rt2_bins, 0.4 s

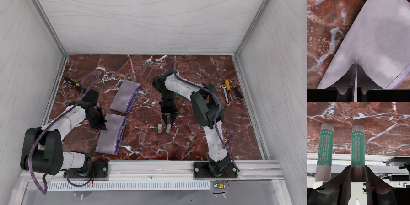R 210 -89 68, -41 -4 -91, 10 -100 0, 18. L 206 243 37, 22 -12 -97, 36 -91 19, 0. Camera -174 -3 941, 50 -1 -86, 0 -100 1

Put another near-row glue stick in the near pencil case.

0 126 127 151 127 130 131 244 128 128 128 128 128 129 255
